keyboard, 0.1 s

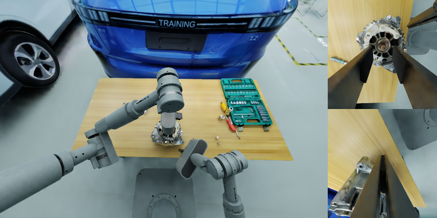R 92 634 67, -14 96 24, -58 12 -81, 0. L 20 513 177, 4 100 -4, -1 -4 -100, 36. Base. Head 0 63. Camera 710, 0 89 45, 100 0 0

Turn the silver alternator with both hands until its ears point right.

R> f2 w4 e1 L> d1 f3 x1
